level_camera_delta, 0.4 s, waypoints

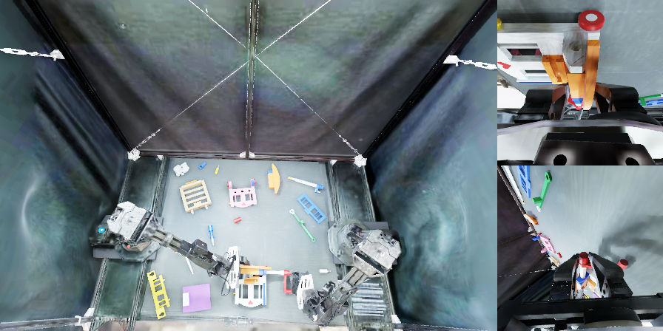R 205 1163 118, -24 69 69, -1 70 -71, 18. L 34 1148 129, 62 78 -1, 2 0 100, 28. Camera 1215, 2 88 47, 100 -2 0

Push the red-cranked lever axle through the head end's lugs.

R491499500500500501482 L500500500500500500472
